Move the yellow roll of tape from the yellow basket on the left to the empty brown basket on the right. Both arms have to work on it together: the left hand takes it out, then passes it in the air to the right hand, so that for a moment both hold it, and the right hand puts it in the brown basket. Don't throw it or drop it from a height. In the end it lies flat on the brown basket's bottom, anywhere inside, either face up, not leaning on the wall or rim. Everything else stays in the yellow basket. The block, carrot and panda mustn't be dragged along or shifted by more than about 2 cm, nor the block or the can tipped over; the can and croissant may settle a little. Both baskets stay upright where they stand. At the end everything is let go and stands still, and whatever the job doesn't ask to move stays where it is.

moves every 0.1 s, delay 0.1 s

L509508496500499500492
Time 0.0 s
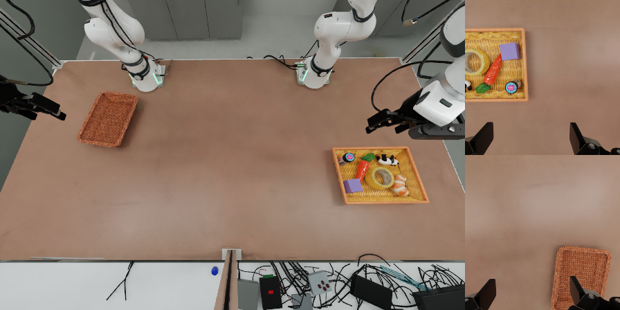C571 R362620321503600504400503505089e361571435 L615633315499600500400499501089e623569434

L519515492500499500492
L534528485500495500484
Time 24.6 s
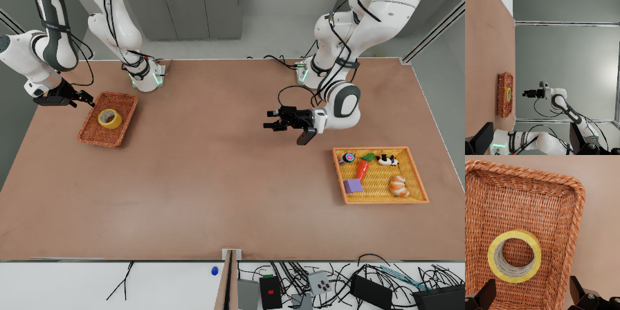C571 R309697385500600500400500498089e365570470 L526658341400500498500400500089e620573424

done
